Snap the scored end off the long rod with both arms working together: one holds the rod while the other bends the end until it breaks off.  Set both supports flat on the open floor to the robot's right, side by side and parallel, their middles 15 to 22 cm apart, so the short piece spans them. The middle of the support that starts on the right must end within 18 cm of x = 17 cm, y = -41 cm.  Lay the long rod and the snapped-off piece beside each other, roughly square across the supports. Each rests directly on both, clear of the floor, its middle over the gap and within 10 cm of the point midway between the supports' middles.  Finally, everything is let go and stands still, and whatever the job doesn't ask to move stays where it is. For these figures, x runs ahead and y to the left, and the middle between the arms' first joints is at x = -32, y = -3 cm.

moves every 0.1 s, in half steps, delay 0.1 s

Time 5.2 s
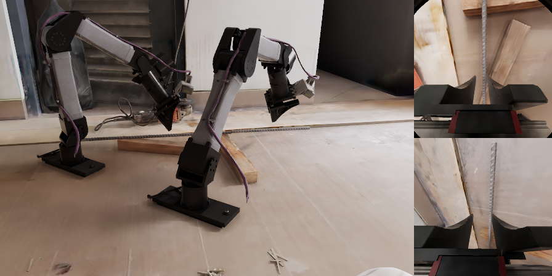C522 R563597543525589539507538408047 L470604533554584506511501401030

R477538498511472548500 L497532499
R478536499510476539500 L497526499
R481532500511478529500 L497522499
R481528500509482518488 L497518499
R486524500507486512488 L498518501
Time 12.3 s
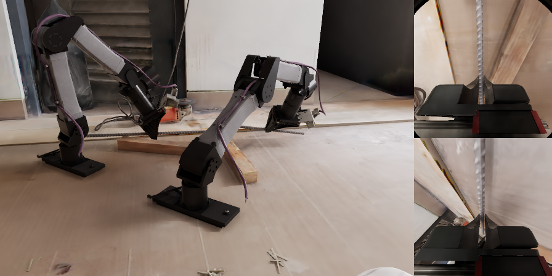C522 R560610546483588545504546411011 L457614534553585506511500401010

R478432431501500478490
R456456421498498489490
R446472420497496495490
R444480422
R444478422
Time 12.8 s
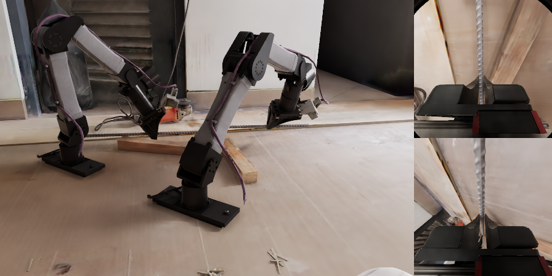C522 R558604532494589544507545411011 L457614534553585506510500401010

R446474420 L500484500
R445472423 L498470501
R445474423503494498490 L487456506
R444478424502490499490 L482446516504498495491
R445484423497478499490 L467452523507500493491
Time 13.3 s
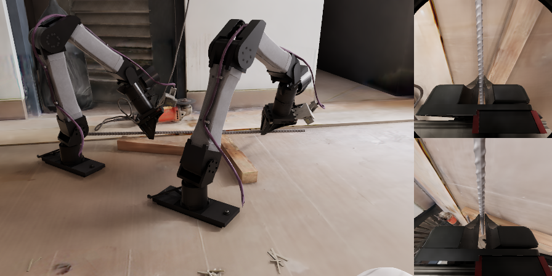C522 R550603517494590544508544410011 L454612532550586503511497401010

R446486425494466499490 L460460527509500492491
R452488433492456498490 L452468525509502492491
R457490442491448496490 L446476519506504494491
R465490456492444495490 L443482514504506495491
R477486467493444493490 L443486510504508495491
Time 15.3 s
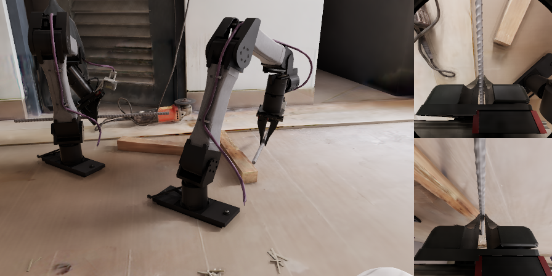C522 R546603494489599504595512470011 L403600540553585506513499401010

R490506473491442485490 L503496508
R490520473492448484490 L501496506
R492528476495456484490 L501496506
R488524477494468490490 L501496506
R484520477492478495490 L502496503
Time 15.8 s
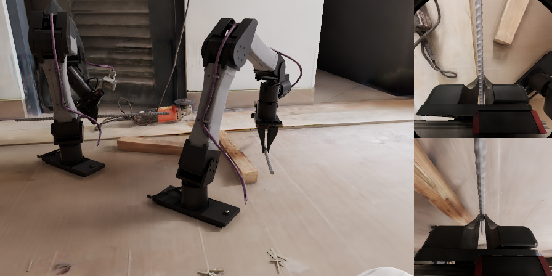C522 R547610492496600501600504498011 L403600541553585506510500400010

R485518483493486497490
R482520486494490499490
R481520484494492499490
R478514483493494500490
R478512483491494501490
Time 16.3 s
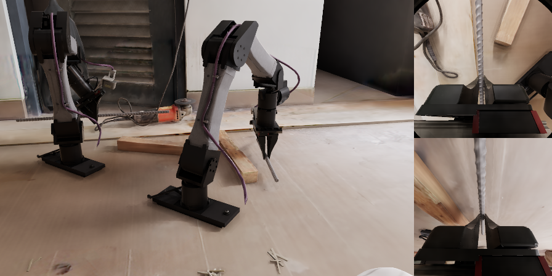C522 R547614492499600502600501503011 L403600541554584506510501400010

R479514485491494501490
R479516485491494501490
R478520483491494501490
R478524483489494502490
R477522481489494502490
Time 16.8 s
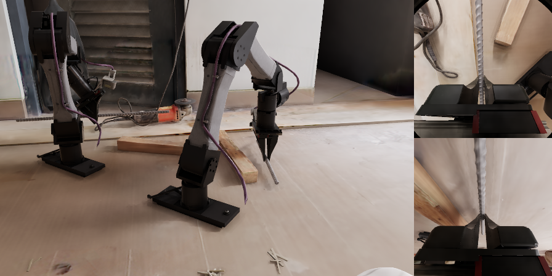C522 R547616492500600503600500503011 L403600541554584506510500400010

R477518481490494504490
R476516480489496505490
R477514481489496505490
R477512481488496503490
R477512481488496503490
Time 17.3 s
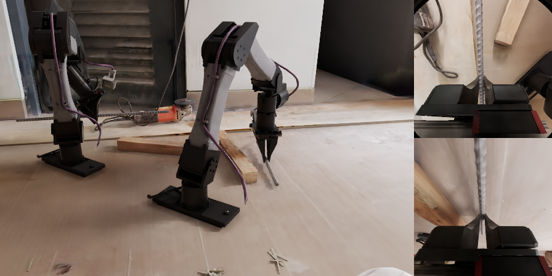C522 R547617492500600503600500504011 L403600541554584506510500400010

R481512484490496504490
R488508489494498501490
R495502491
R497500495
hold
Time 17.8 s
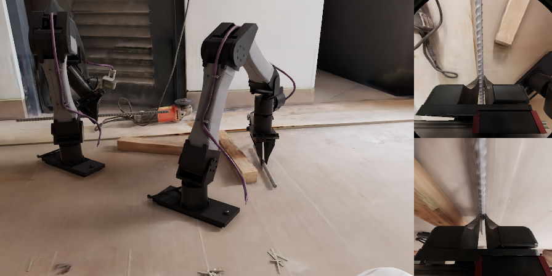C522 R545618491499600499600501505011 L403600541554584506510500400010

hold
hold
hold
R500498500500500500524
R500498500500500500524
R501498502500500500519
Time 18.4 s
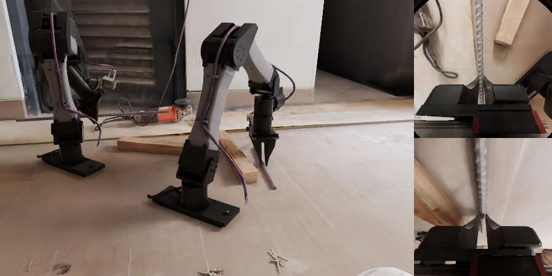C522 R545619490499600499600501505024 L403600541554584506510500400010

R500498504
R500498504
R500498504
R502498503
R502478503
R502458503
R507432512
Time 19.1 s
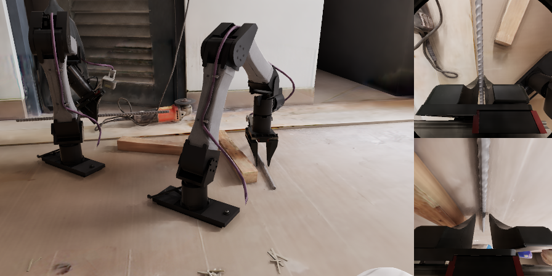C522 R543618488497600495600503506034 L403600541554584506510500400010

R515414521510500494500
R507408534516498492540
R495410541521496492540
R473432552524492492529
R456452558526490496509
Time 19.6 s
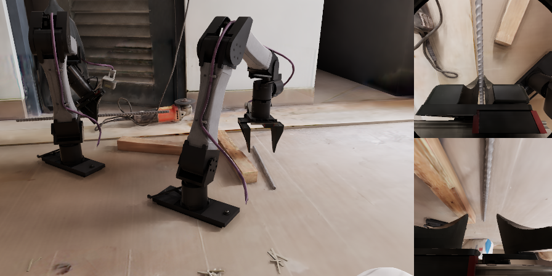C522 R542606490497600496600503508075 L403600541554584506510500400010

R444468561528490499505
R440476556527492502500
R457484536521496503500
R457490526516498507500
R462492526513498506500
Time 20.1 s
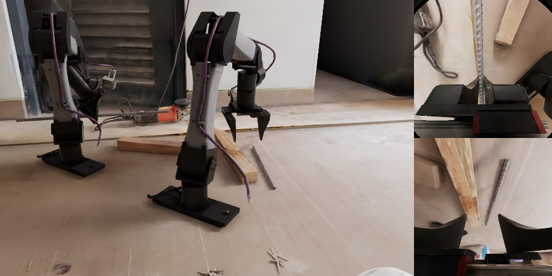C522 R533601499499600507598500518082 L403600541554584506510500400010

R460492527515496505500
R464490525515498505500
R476490515512500504500
R480490513512500504500
R480490513511500503500
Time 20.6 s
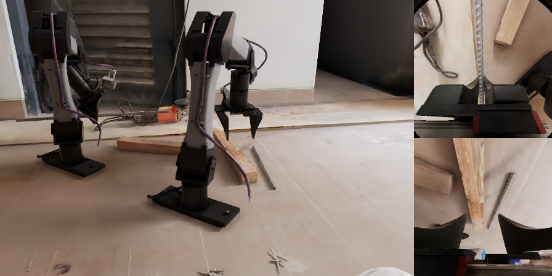C522 R527601503497599512598500521082 L403600541554584506510500400010

R478490514511500503500
R478490514512500504500
R478490514510500505500
R480490513510500505500
R483490511509500504500
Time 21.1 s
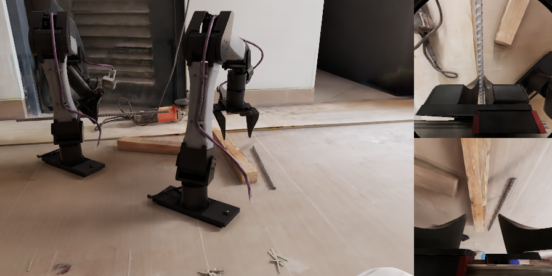C522 R524601505496599514597500523082 L403600541554584506510500400010

R488490507509502504500
R491490505508502502500
R493490504508502502500
R493490504507502503500
R493492504507502503500
R493492504507502503500
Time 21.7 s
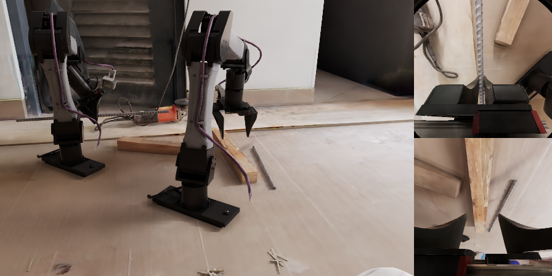C522 R523600506496599516597501524082 L403600541554584506510500400010

R497496502
hold
hold
hold
hold
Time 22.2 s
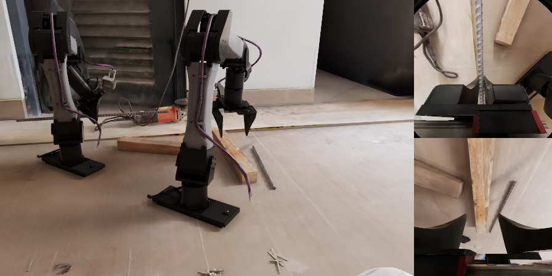C522 R523600506494598518597501523082 L403600541554584506510500400010

R500522500508502502500
R498544501517504504500
R496556493513504506500
R495560489509504506500
R497548492503504505500
R497538492
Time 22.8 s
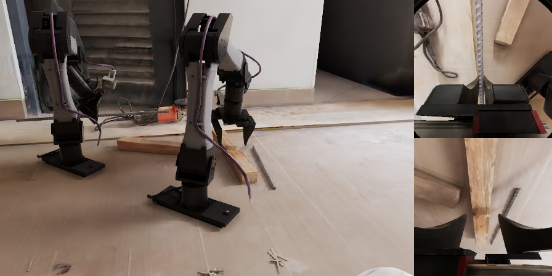C522 R522610507494596528597500522082 L403600541554584506510500400010

R502526496
R502526496
R503524493
R503524493
R503522493
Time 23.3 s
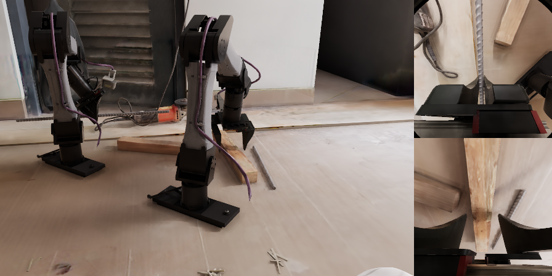C522 R521613507494595530598500522082 L403600541554584506510500400010

R503520493
R503518493
R503518493494500501500
R503518493494500501500
R503518493494502501500
R503516493494500501460
R504512495496500500460
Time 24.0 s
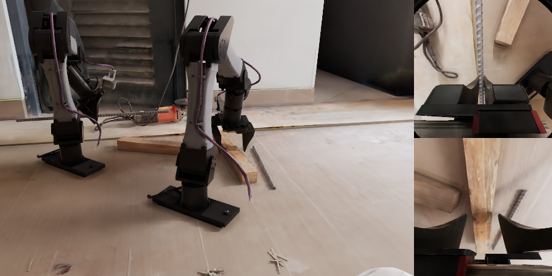C522 R521614507493595529598500522073 L403600541554584506510500400010

R502506496498500501460
R502502499500500500460
R502502499500500500460
R502502499500500500460
R502484499
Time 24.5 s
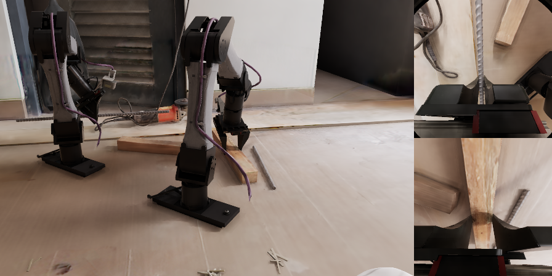C522 R521615506493596528598501521047 L403600541554584506510500400010

R502466499
R502450499
R504436507
R509438518509500495490
R511444526512500493490
R512448528514500492490
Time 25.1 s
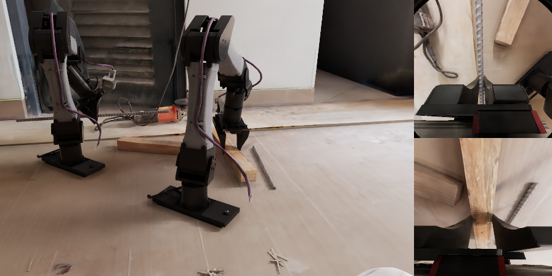C522 R520613503490597522598506521047 L403600541554584506510500400010

R513450529515500491490
R513450529516500492490
R513450529515500491490
R511456526514500492490
R509470518510500494490
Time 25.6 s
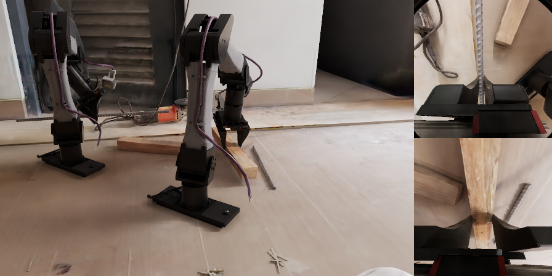C522 R521610505492596525598503521047 L403600541554584506510500400010

R504488507
hold
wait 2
R521500496
R542500493498504501490
R565500491500506500490
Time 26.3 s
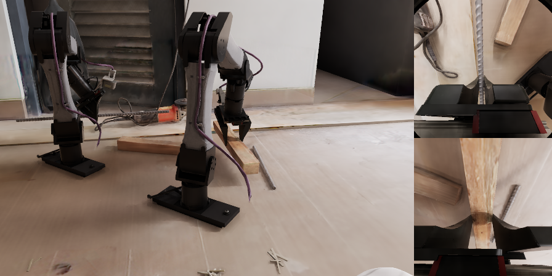C522 R523606506494596528598500520047 L403600541554584506510500400010

R576506490501504502490
R575514489498502504490
R571522486496500505490
R570522487496498505490
R571520489497498507490
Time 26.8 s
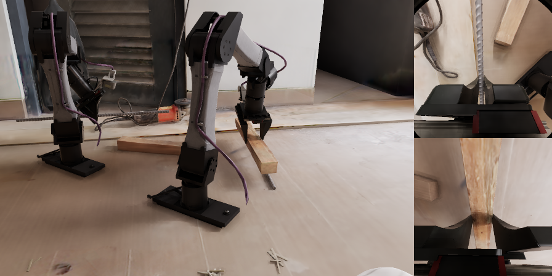C522 R540604503498596530599499510047 L403600541554584506510500400010

R573518492499498506490
R573520492499498506490
R569520490499498506490
R563522492499498506490
R546522495499496506490
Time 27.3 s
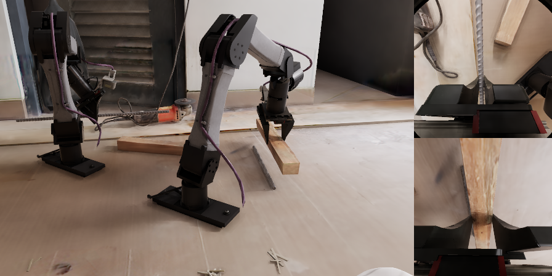C522 R556604500500596529600499505047 L403600541554584506510500400010

R529536498500494507490
R516546499500494507490
R512552500500494507490
R510550501500496507490
R502548499498496508490
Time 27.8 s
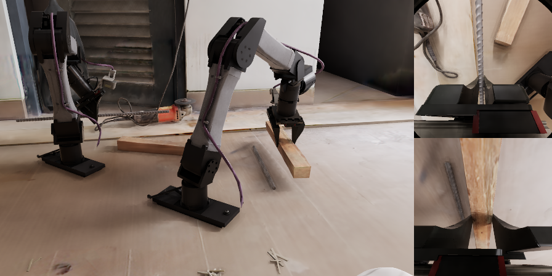C522 R563606499501596529600498504047 L403600541554584506510500400010

R497550499498494508490
R496550500500494507490
R492552498498494508490
R486556492496496509490
R483558487495496510490
